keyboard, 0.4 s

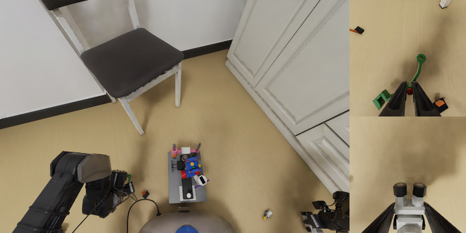R 623 768 -110, 0 99 -17, 100 -1 -2, 46. L -252 751 26, -9 97 24, 93 -1 38, 10. Camera 823, 0 86 51, 100 0 0

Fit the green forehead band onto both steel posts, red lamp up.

R> d1 r2 w2 x18 L> d1 r2 w1 x10
